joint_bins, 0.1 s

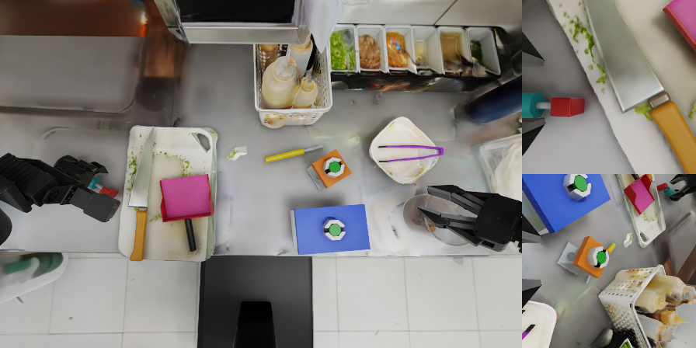R joints -65 -112 94 -125 -55 3 39, 310 -342 211, 38 66 -64, 86 -51 0, 36. L joints -107 79 -140 -115 -15 13 -54, 360 401 68, 11 8 -99, -88 48 -5, 51. Camera 293 -6 707, 14 -1 -99, 0 -100 1

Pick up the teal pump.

128 128 128 128 128 128 128 87 128 128 128 131 128 125 129 125
